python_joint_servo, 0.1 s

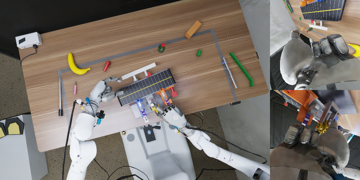R joints -82 -47 -33 -128 -74 -19 -22, 381 -20 126, 64 31 -70, -71 -9 -70, 51, tips -67 -135 231, -66 -199 231, -28 -145 132, -7 -147 129, 13 -153 122. L joints 44 50 3 -130 -22 59 -30, 523 125 285, -15 -82 -56, 82 21 -54, 49, tips -71 139 219, -73 202 221, -33 152 123, -12 154 120, 8 159 113. Camera 404 98 1133, 10 -3 -99, -28 -96 0
right.servo_j([-1.436, -0.822, -0.584, -2.235, -1.290, -0.325, -0.379])
right.gripper.move(0.051)
right.move_thumb(-0.067, -0.135, 0.231)
right.move_index(-0.066, -0.199, 0.231)
right.move_middle(-0.028, -0.145, 0.132)
right.move_ring(-0.007, -0.147, 0.129)
right.move_little(0.013, -0.153, 0.122)
left.servo_j([0.761, 0.869, 0.047, -2.276, -0.391, 1.037, -0.521])
left.gripper.move(0.049)
left.move_thumb(-0.071, 0.139, 0.219)
left.move_index(-0.073, 0.202, 0.221)
left.move_middle(-0.033, 0.152, 0.123)
left.move_ring(-0.012, 0.154, 0.120)
left.move_little(0.008, 0.159, 0.113)

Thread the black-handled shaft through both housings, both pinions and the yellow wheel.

right.gripper.move(0.039)
right.move_index(-0.066, -0.200, 0.231)
left.servo_j([0.804, 0.898, 0.021, -2.282, -0.375, 1.050, -0.510])
left.gripper.move(0.039)
left.move_thumb(-0.070, 0.142, 0.219)
left.move_index(-0.072, 0.198, 0.221)
